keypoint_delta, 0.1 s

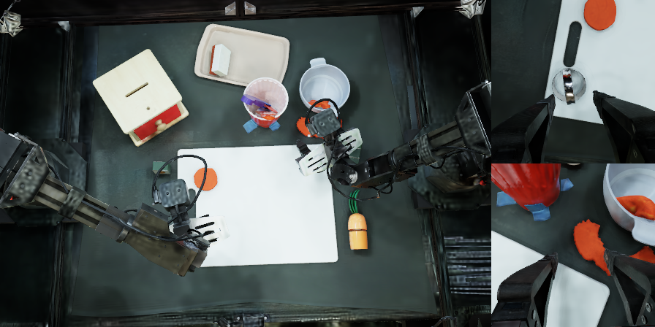R 139 1020 318, -36 69 63, 87 0 49, 50. L -125 934 93, -9 94 33, 96 -1 29, 41. Camera 1053, -1 97 24, 100 1 0

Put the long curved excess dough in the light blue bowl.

R499505506504499502496499498 L499507499494501499503501499
